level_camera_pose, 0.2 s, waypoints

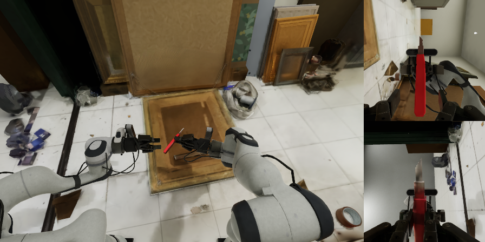R -17 801 505, -96 1 26, 0 100 -1, 19. L -107 800 479, 100 -1 4, -1 -100 1, 62. Camera 1165, 1 79 62, 100 -1 0
R496700376404501526500600499019 L473700370600499504499400501062

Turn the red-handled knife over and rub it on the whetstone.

R496700377404500526500600500000
